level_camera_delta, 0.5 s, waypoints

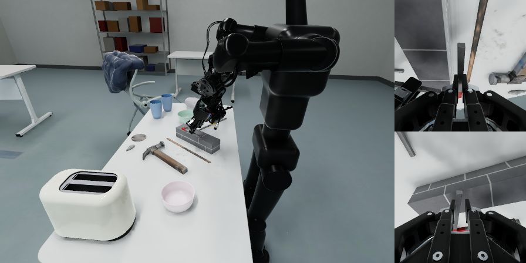R 7 482 954, -33 93 -18, 48 0 -88, 19. L -25 475 878, -35 88 31, -66 0 -75, 8. Camera 572, 0 48 88, 100 0 0

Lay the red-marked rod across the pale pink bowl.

R505476507500500499508 L500500502500500500492
